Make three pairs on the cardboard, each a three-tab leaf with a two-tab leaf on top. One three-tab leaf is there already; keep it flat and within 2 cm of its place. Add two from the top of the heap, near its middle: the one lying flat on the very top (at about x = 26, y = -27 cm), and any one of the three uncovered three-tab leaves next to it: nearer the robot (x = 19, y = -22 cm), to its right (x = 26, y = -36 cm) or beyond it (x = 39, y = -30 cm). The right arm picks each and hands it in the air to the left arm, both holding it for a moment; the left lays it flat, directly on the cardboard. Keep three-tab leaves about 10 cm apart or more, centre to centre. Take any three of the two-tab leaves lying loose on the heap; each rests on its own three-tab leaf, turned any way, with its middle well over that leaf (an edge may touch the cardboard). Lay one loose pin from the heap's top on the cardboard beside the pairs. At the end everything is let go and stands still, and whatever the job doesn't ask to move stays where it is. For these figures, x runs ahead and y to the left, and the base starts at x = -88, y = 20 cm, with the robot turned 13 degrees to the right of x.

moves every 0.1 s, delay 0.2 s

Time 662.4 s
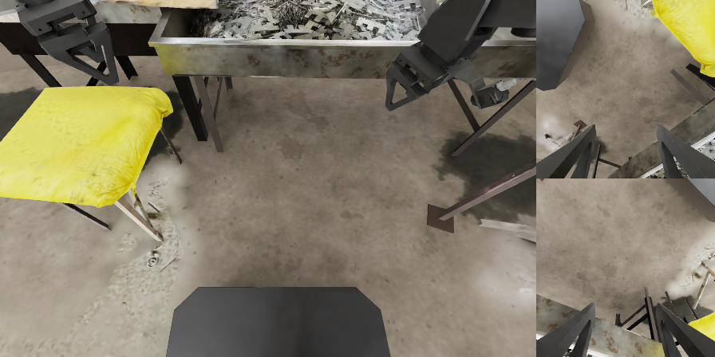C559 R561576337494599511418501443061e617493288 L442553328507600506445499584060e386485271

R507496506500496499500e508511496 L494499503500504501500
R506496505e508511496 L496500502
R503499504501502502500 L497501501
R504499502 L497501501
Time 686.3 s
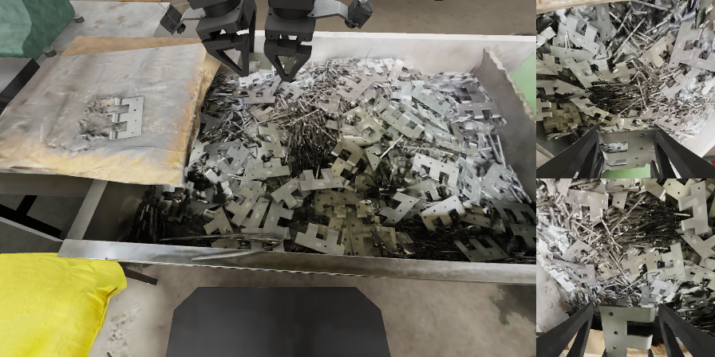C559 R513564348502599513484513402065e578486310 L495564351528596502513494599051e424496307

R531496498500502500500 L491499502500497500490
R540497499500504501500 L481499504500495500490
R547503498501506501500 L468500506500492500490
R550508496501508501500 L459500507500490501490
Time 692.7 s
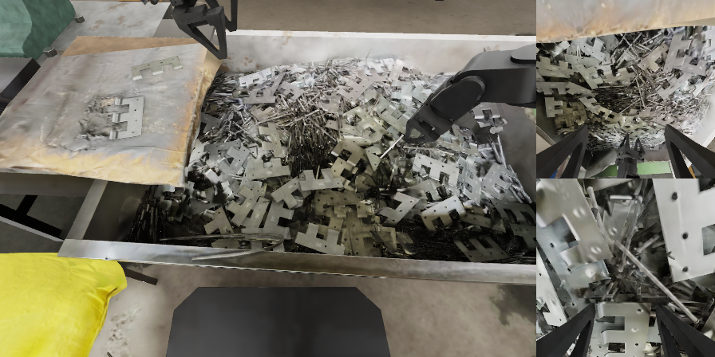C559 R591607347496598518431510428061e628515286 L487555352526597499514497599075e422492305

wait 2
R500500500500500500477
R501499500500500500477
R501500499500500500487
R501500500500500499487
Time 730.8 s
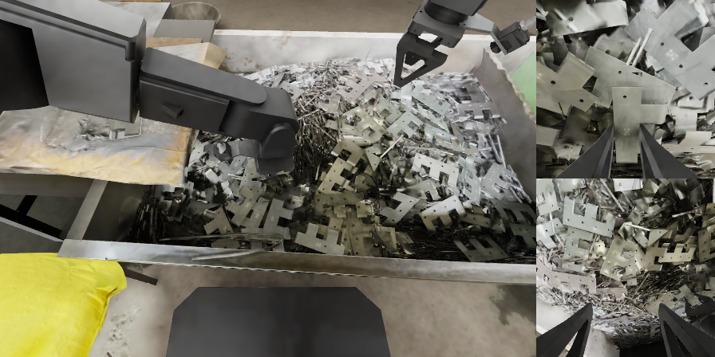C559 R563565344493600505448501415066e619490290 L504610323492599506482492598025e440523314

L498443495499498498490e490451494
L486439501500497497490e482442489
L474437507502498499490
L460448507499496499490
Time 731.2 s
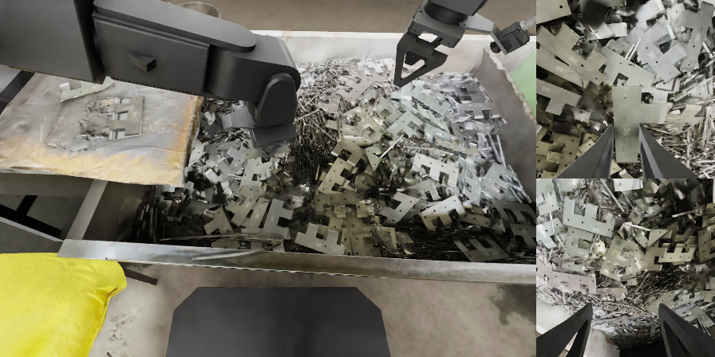C559 R563565344493600505448501415066e619490290 L502589324494600504475494597024e434508312

L457454507498495497490
L451465510499495497490e461465469
L446471514500496498490e464467467
L437484517501496502490
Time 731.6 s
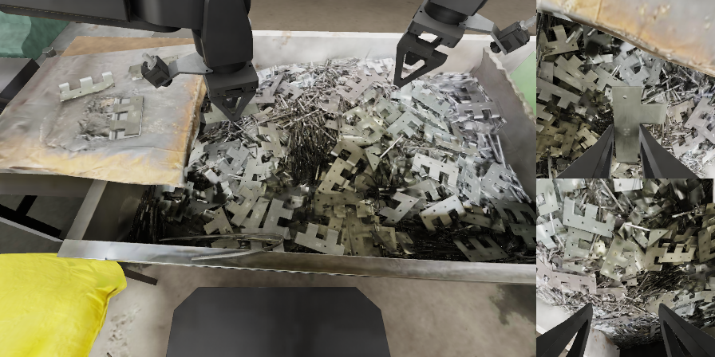C559 R563565344493600505448501415066e619490290 L489572328495600502469496595024e421494305

L437496518499495499490
L435501518499495500490
L436499520500494500490
L436499520499494500490
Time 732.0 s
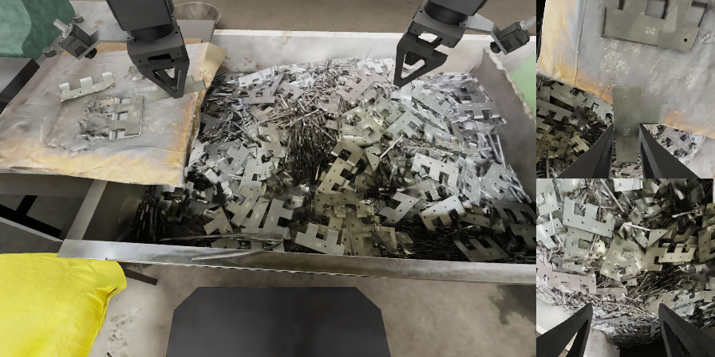C559 R563565344493600505448501415066e619490290 L463564334499600501466498594024e404487292

L435499521500494500490
L437499521500494500490
L440499518499495500490
L448505516500495500490
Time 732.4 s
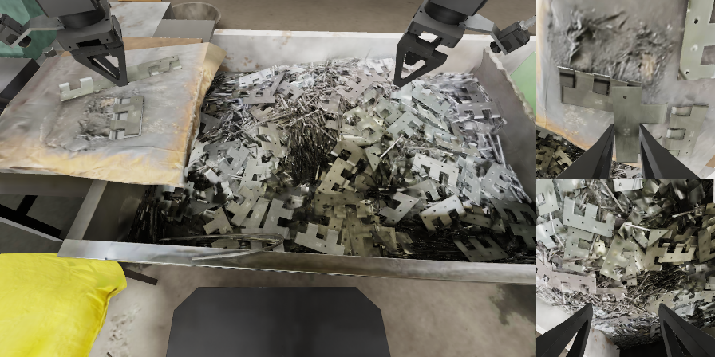C559 R563565344493600505448501415066e619490290 L439564341499600500462499592024e395490284

L454509515500495500490
L469517508499497500490
L481522506
L493520500
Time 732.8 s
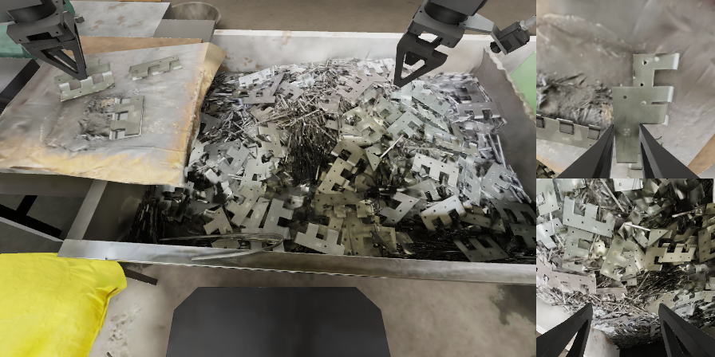C559 R563565344493600505448501415066e619490290 L419566347500600500458500591024e392493282

L498514499
L502505500e498507500
L503501499e498505499
L503499500
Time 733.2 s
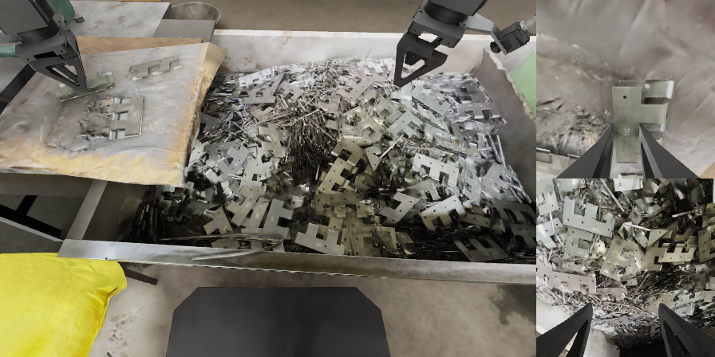C559 R563565344493600505448501415066e619490290 L415574348499600499456500590024e392496283

L501497500
L502497500
L502497500
L502497500
L502498500
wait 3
L501499500500500500514
L500499500500500500512
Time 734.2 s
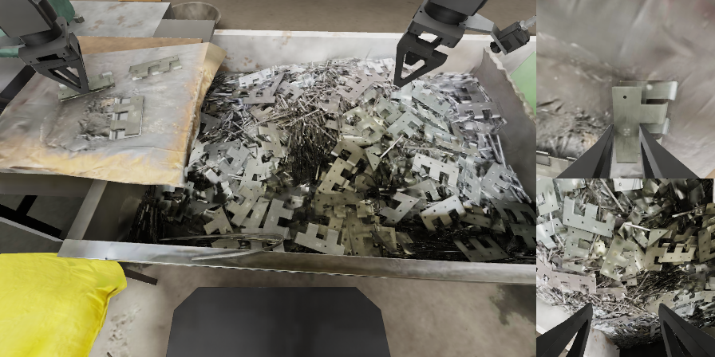C559 R563565344493600505448501415066e619490290 L416574348500600499456501590024e392498283

L500499500500500500508
hold
hold
hold
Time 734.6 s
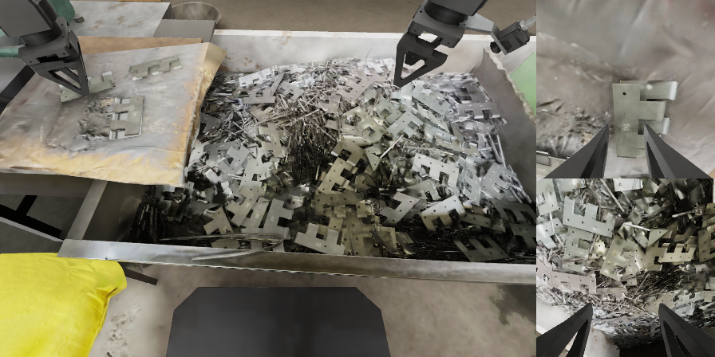C559 R563565344493600505448501415066e619490290 L416574348500600499456501590034e392498283

L502489500
L503479501
L517473503
L529476504
L547488504500502499482
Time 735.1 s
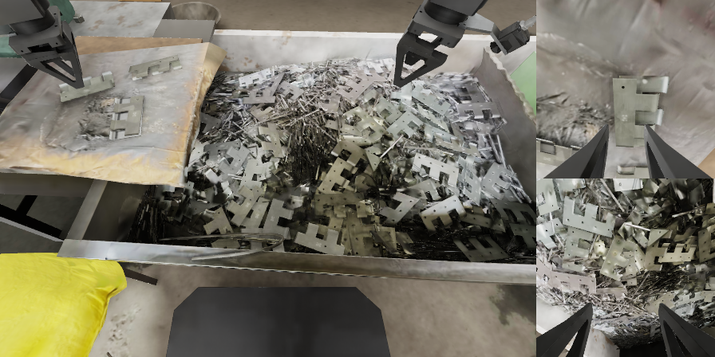C559 R563565344493600505448501415066e619490290 L416569349499600499455500589034e392496283

L562497507500503499482
L571501505498505500491
L574501506498504500500
L575501506499504500500
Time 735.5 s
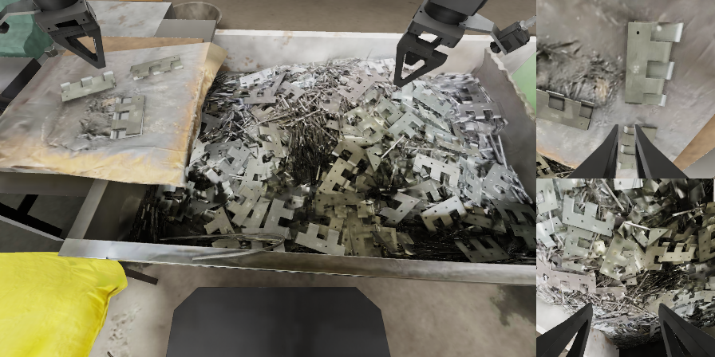C559 R563565344493600505448501415066e619490290 L432564352499600501452499588015e398492287

L573503504499504500500e545491530
L573505503498503499500e549492529
L569506504498503502500
L567511507
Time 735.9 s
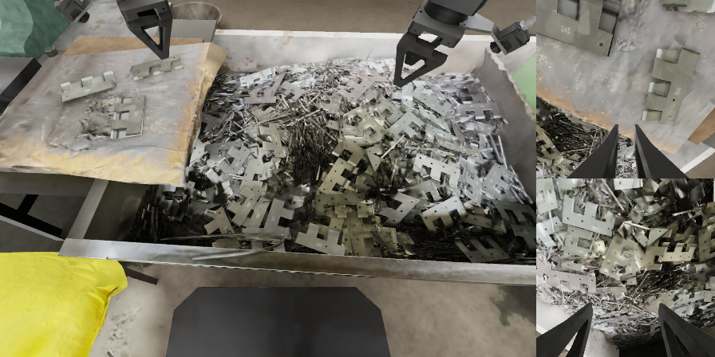C559 R563565344493600505448501415066e619490290 L460563356501600501453500588015e413490299

L564519510
L558535508
L554544507499499499500
L549546507
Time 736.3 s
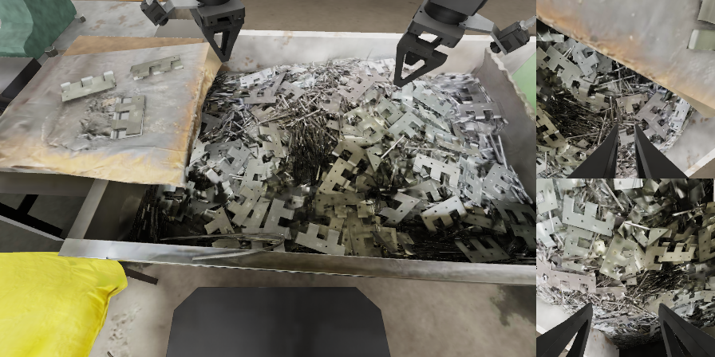C559 R563565344493600505448501415066e619490290 L486568359499600501456499590015e433491309

L546544508
L532543507
L519544505
L505541503
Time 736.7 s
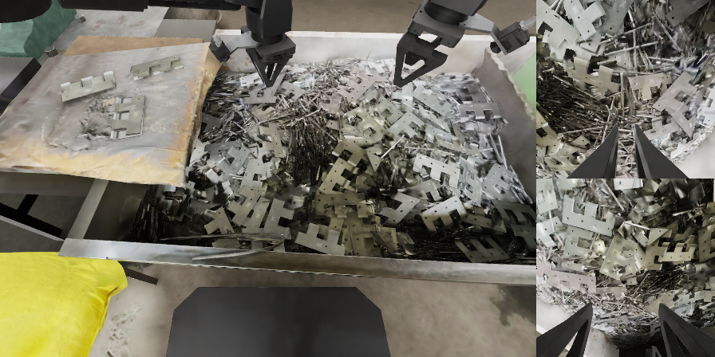C559 R563565344493600505448501415066e619490290 L504582361501600500456501590015e449501315

L498537502499498502500
L498526501
L501520500e503518501
L501511500e500513500
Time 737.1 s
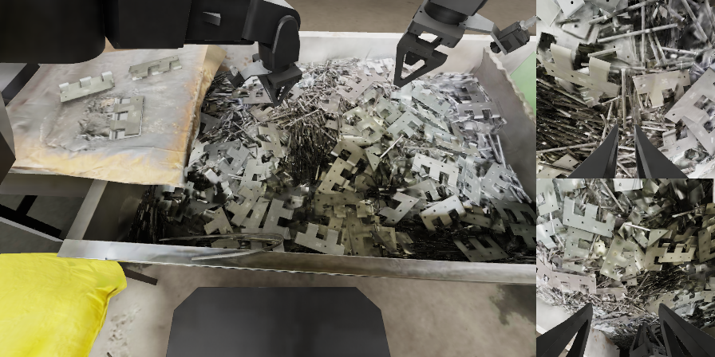C559 R563565344493600505448501415066e619490290 L509598362501600499455501589015e457512317

L504507497
L501502499
hold
hold
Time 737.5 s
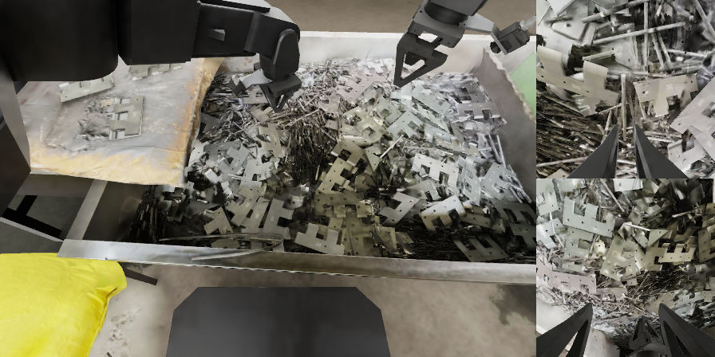C559 R563565344493600505448501415066e619490290 L509602362500600499455500589015e457516317

L502503500
L503506500501499500500
L505508499
L506508496
L504508497
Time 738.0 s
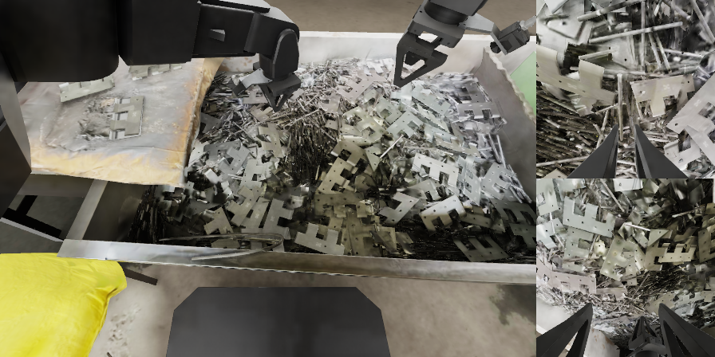C559 R563565344493600505448501415066e619490290 L508602363500600500454499589015e458516317

L501509498
L500510499
L501511498
L502511498
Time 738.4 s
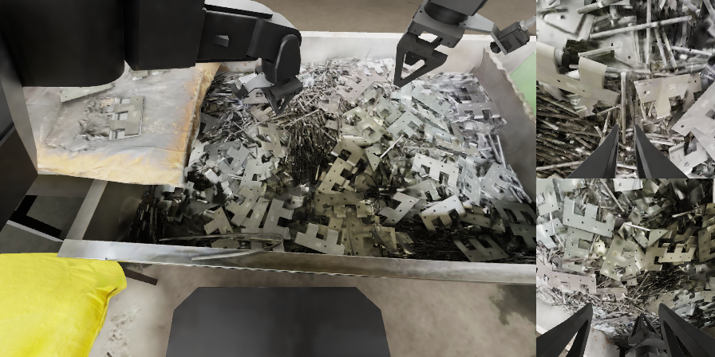C559 R563565344493600505448501415066e619490290 L509604363500600500454500589015e459518317

L501510497e501511500
L500510497e501511499
L503510497
L500506499
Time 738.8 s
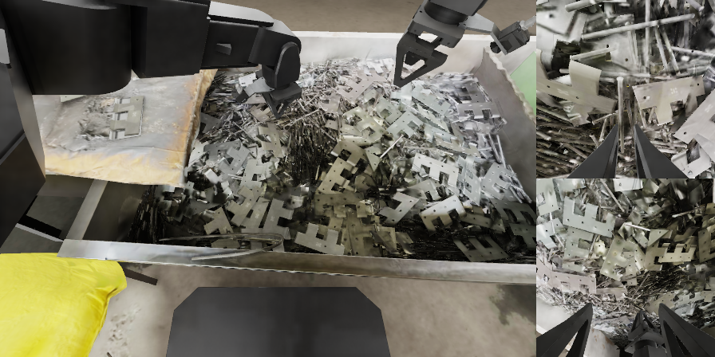C559 R563565344493600505448501415066e619490290 L510608363499600501454499589015e459520317

L501502500
L502501498
L502501498
L502501498
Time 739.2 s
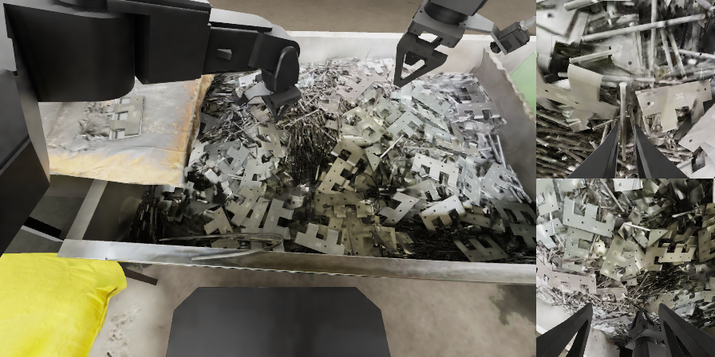C559 R563565344493600505448501415066e619490290 L509609362499600500454500589015e459522317

L502501498
L502501498
L502501498
L502501498
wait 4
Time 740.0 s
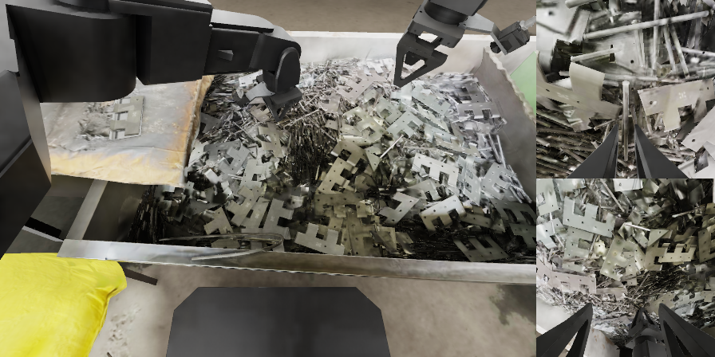C559 R563565344493600505448501415066e619490290 L510609362500600500454500589015e460522317

L500500500500499500485
L500500500500499500485
hold
hold
hold
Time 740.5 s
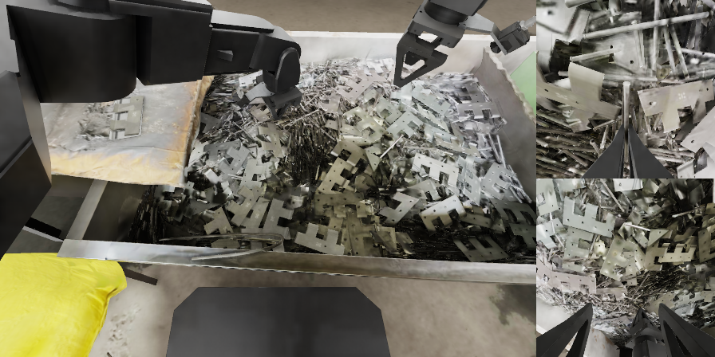C559 R563565344493600505448501415066e619490290 L510610362499600500453499588003e460522317

hold
L500489500
L499479500
L498465500
L496453502
L485446501
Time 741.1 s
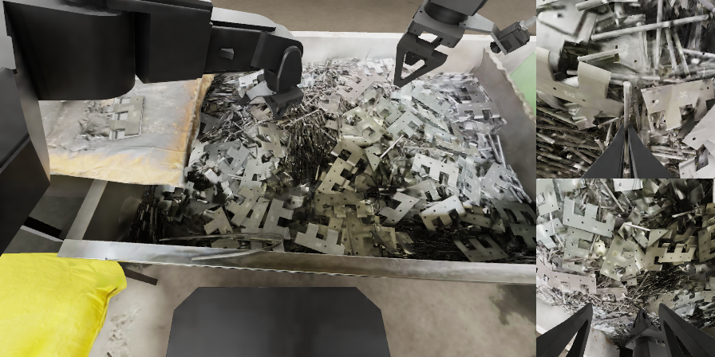C559 R563565344493600505448501415066e619490290 L510608361498600500454499589003e460522317

L479444497501499497497
L471443491502499496497
L464443488502499497497e454451485
L457447483e452451480
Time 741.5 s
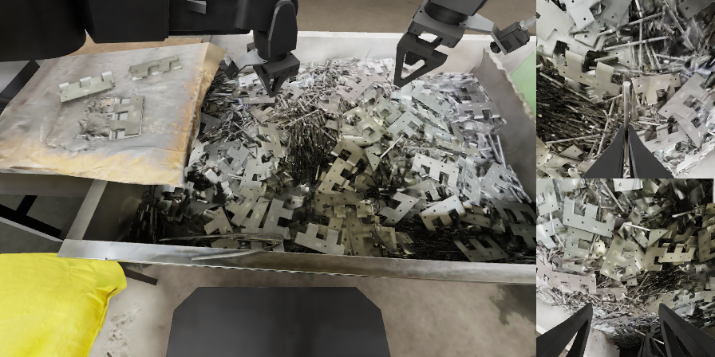C559 R563565344493600505448501415066e619490290 L505588361500600501452499588003e448508315

L450452484503501500497
L444468479
L438480475500499498497
L437490475
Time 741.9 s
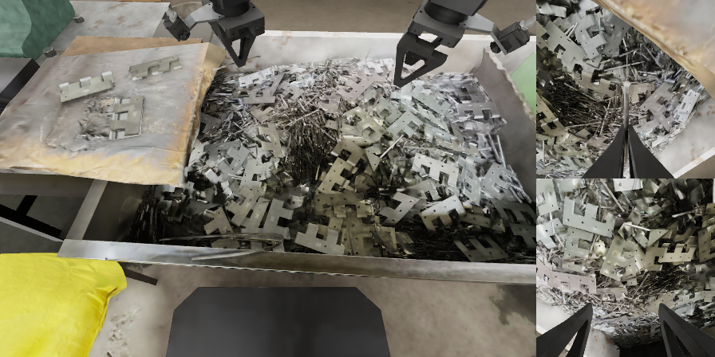C559 R563565344493600505448501415066e619490290 L491569357503600504451498587003e432493309

L436494475e447491464
L436497476500499499497e450495462
L435498476
L435498477
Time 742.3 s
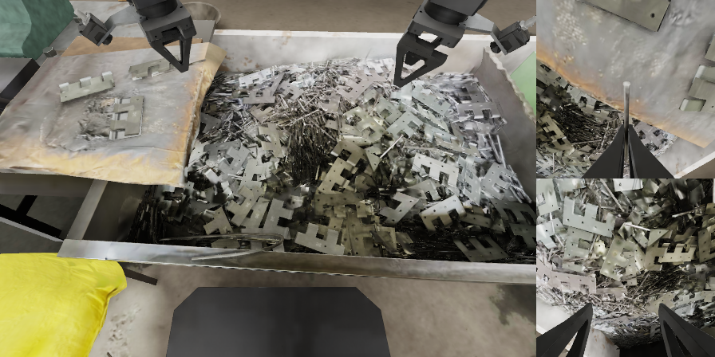C559 R563565344493600505448501415066e619490290 L463565347506600503451500587003e408489295

L435498477501498499497
L438497479
L440497480
L450504484501498499497e473514464
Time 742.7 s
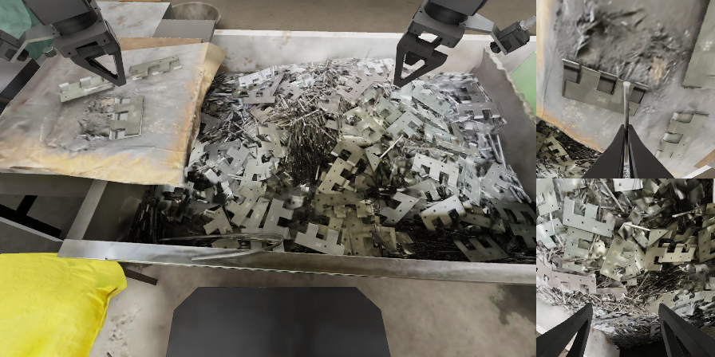C559 R563565344493600505448501415066e619490290 L438565338507600503451500587003e391491279

L456509488502497499497e478516470
L472518493501497498497
L482523497501497499497
L491519499
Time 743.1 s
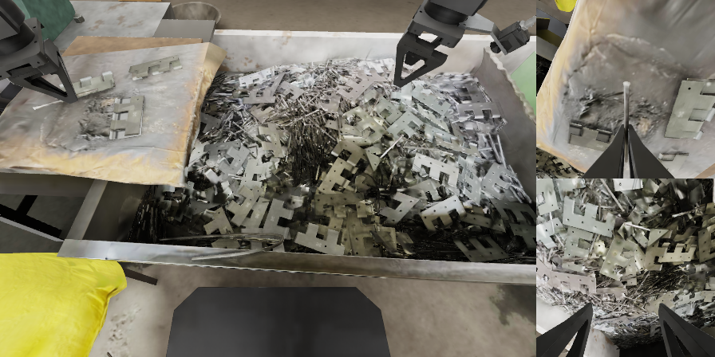C559 R563565344493600505448501415066e619490290 L422567331507600504452500588003e381495267

L495514499
L495506501
L495502501
L495499501
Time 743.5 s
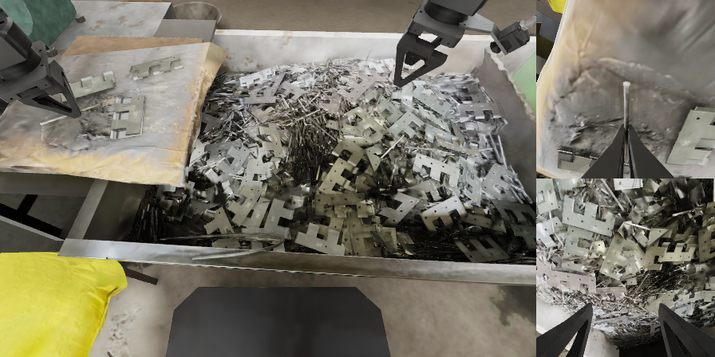C559 R563565344493600505448501415066e619490290 L419575330509600505451500587003e380498266

L495499501
L495499501
L495499501
L496499501
L497499501
L498499500
